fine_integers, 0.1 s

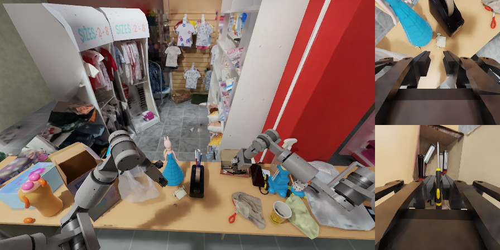R 720 -298 46, 40 3 -92, 92 -7 39, 12. L 522 116 196, 25 -23 -94, -71 -71 -1, 26. Base. Camera 101 1 814, 81 0 -58, 0 -100 0
71996,-29786,4587,20825,19479,4658,1173,52189,11587,19641,27527,-11468,4881,2599,0,0,0

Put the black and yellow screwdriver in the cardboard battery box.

71969,-29715,4075,20825,19479,4658,0,52188,11596,19623,27540,-11445,4867,2832,-2,0,-2
